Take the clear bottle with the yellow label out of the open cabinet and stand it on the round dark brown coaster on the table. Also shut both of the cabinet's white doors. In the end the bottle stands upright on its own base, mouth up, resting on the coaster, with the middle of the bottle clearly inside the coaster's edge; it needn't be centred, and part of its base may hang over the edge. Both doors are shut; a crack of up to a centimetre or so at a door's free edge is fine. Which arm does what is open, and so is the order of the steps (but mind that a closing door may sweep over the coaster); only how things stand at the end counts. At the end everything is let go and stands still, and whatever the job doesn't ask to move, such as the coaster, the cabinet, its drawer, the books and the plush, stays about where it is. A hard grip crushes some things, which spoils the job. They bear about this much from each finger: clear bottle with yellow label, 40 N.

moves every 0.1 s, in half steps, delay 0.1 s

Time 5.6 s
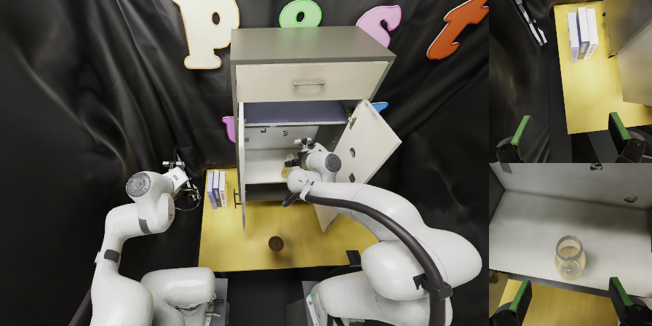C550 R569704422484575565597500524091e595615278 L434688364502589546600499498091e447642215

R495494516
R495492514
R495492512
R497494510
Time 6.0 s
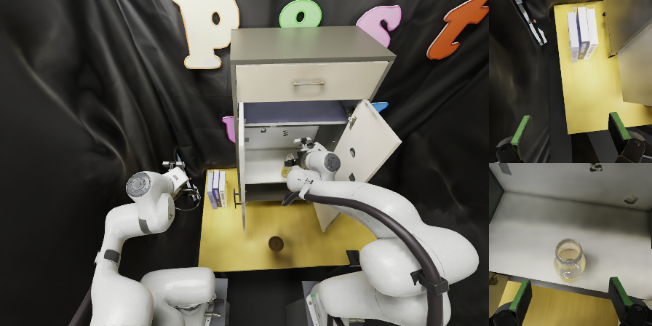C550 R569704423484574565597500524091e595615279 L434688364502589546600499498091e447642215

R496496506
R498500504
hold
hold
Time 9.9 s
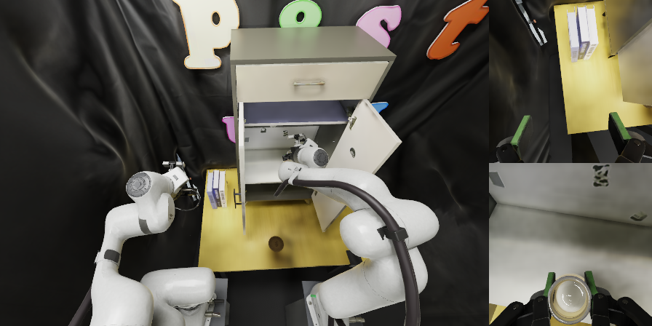C550 R565711440484572568597498525039e591619298 L434688364502589546600499498091e447642215

R501498482492500502490
R501498484494500502490
R501496488
R500498490
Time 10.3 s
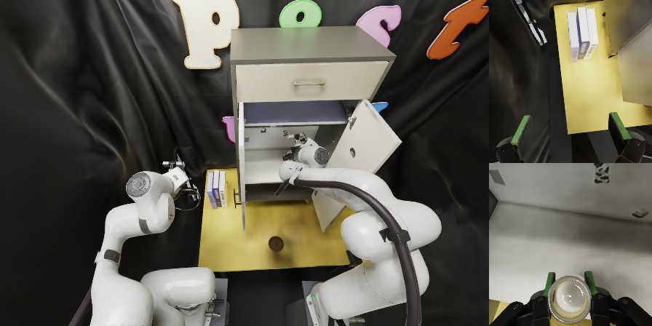C550 R565710438483573566597500525039e591619297 L434688364502589546600499498091e447642215

R500502492
R500504494
R500504498
hold
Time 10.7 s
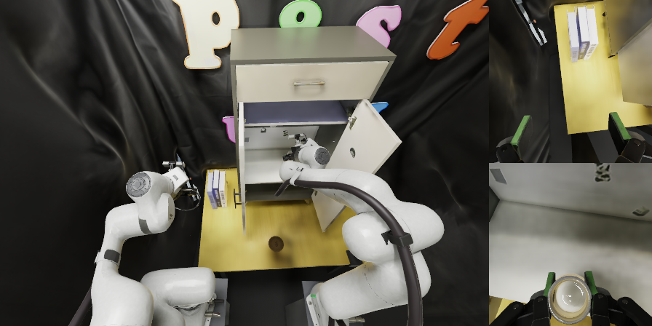C550 R565711437483574565597500525039e591619296 L434688364502589546600499498091e447642215

hold
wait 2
R497496472
R491492444
R491490438
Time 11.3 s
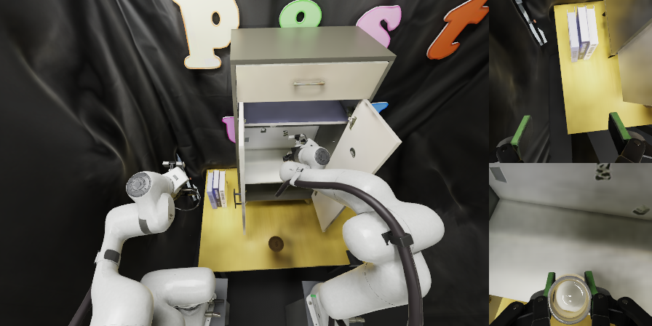C550 R564711435483574565597500525039e592618293 L434688364502589546600499498091e447642215

R486490421502496500490
R486490411504494500490
R481494401504492500490
R488494422504494500490
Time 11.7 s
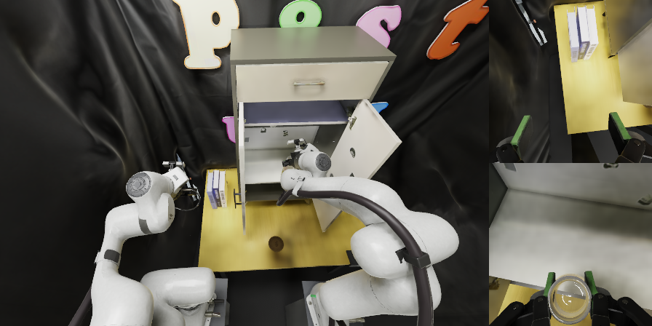C550 R562711424482575564596500527039e594616286 L434688364502589546600499498091e447642215

R486500423504488500490
R486506423506482500490
R480514415506476500490
R487510435506482500490
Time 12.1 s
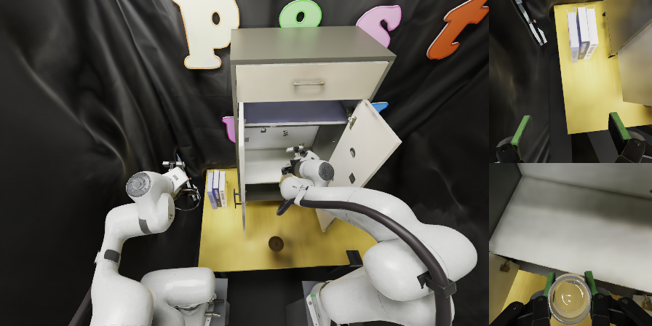C550 R559712413476575562594501534039e598615278 L434688364502589546600499498091e447642215

R485518435506476500490
R483526435506470500490
R483526443506470500490
R479536441506464500490
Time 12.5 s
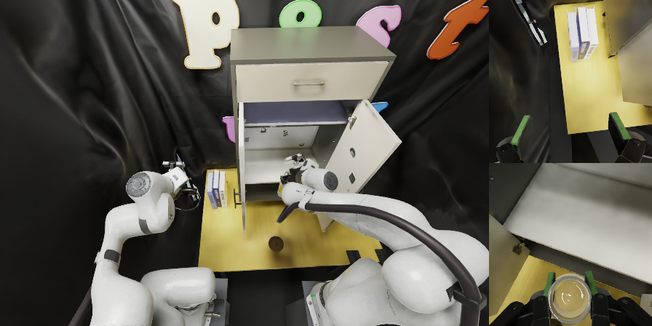C550 R555717403468575558589502546039e606616276 L434688364502589546600499498091e447642215

R477542441508458500490
R484530457508468500490
R484536455508466502490
R482538455508464502490
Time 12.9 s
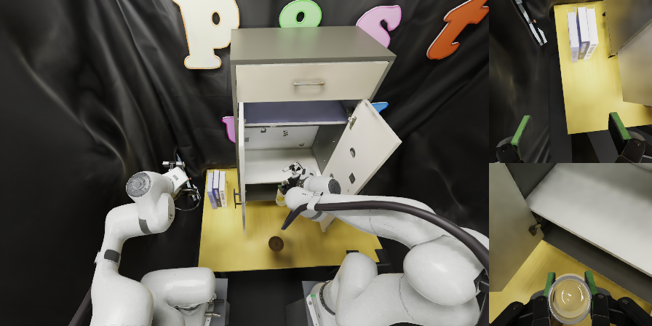C550 R551725394458576551579502562039e618618280 L434688364502589546600499498091e447642215

R486530465508468502490
R486536465510466501490
R488540465510464501490
R491538470510468501490
